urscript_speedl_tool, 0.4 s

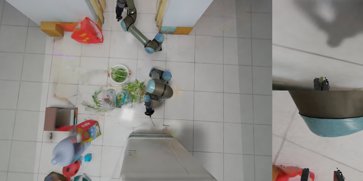R -208 1110 891, -32 94 -12, 37 1 -93, 32. L 182 1377 -233, 20 60 -77, 96 5 28, 3. Camera 1446, 0 100 7, 100 0 0

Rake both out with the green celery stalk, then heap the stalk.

speedl(in_tool([0.000, 0.000, 0.000, 0.00, 0.00, 0.00]), a=5) # right
rq_move(162) # right
speedl(in_tool([0.011, 0.044, 0.017, 0.35, -0.21, 0.20]), a=5) # left
rq_move(255) # left
